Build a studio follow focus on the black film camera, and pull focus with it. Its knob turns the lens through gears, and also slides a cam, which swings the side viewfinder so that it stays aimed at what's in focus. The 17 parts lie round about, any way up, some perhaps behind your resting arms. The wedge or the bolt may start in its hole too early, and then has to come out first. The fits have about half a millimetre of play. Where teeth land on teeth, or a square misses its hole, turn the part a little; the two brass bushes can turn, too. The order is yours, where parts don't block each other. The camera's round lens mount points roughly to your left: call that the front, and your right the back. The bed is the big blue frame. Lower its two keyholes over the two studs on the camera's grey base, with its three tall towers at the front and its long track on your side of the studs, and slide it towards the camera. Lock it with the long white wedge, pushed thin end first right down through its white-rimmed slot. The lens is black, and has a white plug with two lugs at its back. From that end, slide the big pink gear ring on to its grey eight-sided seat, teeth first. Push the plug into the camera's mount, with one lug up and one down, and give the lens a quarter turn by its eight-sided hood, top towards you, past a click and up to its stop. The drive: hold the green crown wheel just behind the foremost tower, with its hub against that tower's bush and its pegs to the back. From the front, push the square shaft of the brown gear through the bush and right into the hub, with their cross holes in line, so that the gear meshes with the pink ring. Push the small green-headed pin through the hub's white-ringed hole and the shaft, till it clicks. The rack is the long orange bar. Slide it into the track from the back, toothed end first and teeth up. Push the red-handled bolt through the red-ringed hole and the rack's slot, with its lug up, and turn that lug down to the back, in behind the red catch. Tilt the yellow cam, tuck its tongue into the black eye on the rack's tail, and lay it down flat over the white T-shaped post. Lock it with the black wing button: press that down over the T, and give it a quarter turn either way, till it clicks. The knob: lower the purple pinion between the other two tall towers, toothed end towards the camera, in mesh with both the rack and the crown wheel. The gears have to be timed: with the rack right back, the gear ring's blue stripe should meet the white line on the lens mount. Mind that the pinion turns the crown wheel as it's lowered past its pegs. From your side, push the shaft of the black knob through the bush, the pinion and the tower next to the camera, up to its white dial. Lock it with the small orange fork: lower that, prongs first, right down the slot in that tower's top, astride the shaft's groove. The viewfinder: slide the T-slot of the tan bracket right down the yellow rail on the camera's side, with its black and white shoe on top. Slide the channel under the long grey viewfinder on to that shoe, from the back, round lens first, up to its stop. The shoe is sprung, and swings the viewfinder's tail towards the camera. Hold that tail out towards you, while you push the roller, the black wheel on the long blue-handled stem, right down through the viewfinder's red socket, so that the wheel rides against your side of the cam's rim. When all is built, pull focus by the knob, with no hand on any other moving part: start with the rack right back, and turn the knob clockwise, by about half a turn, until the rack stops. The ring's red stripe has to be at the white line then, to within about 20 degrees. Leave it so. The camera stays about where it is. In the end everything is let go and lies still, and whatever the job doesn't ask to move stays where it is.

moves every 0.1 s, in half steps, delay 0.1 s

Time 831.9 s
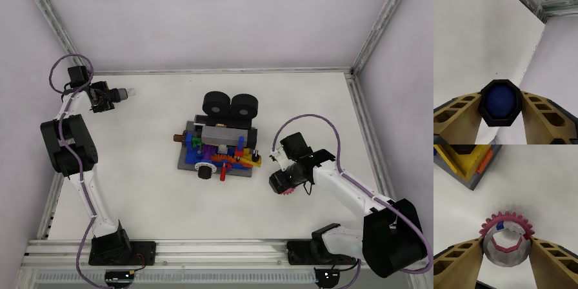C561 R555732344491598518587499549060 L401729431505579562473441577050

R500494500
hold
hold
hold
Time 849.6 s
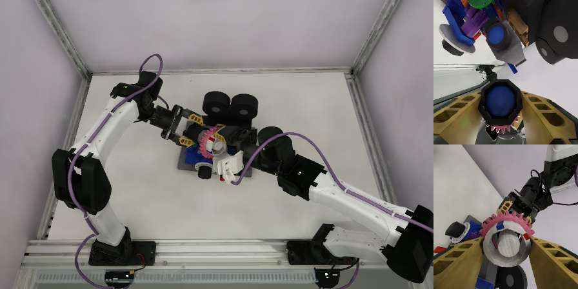C561 R498677349421533552495413548060 L490686357584553486543453577050

R488496515506500501490
R488500515
R490500511
R494502509
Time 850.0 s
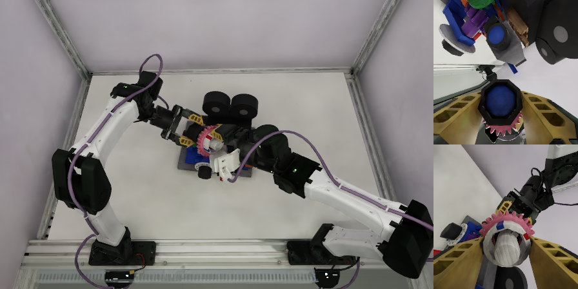C561 R496678351421532552496412548060 L490686357584553486543453577050

R497502507
R498500504
hold
hold
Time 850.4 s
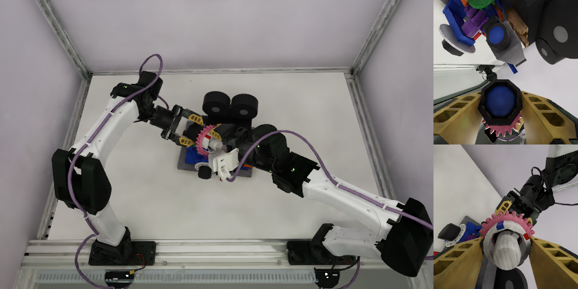C561 R496678352421532552496412548060 L490686357584553486543453577050

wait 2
R496496505504498502490
R491492508505498504490
R488492515499502510490
R486492516497504514490
R488490515495504515490
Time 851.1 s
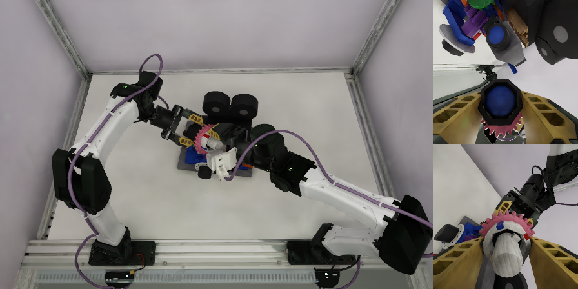C561 R494679353421531553497412548060 L490686357584553486543453577050

R492490513487508520490
R493490512480510527490
R494496509480510525490
R496500505486508519490
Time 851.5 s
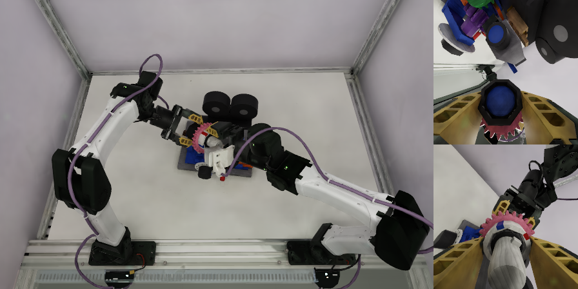C561 R493679355421530553504415553060 L490686357584553486543453577050

R498502501492506513490
R498502501495504510490
R497502499497502509490
R499502498497502507490
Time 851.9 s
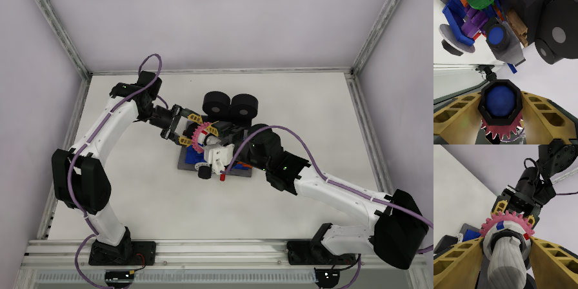C561 R493679355421529553508418557060 L490686358584553486542453578050

R499502498499500506490
hold
hold
hold
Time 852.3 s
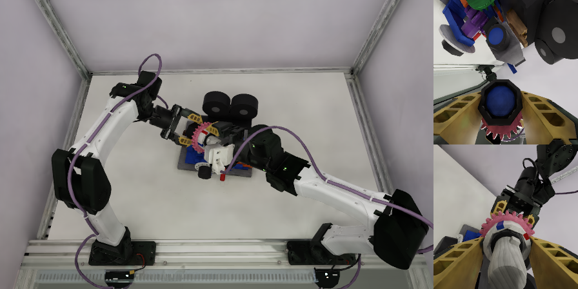C561 R493679355420528554510419557060 L490686358584553486542453578050

hold
hold
hold
hold
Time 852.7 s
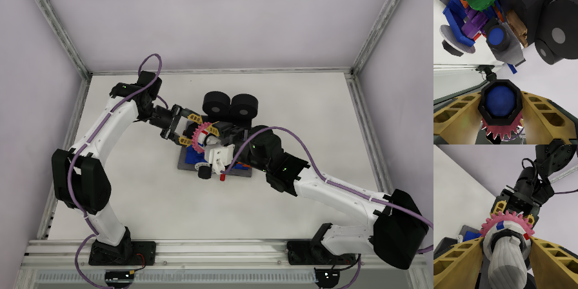C561 R493679355420527554511419557060 L490686358584553486542453578050

R500502500500500500523
R500502500500500500523
R500502500500500500521
R502512499
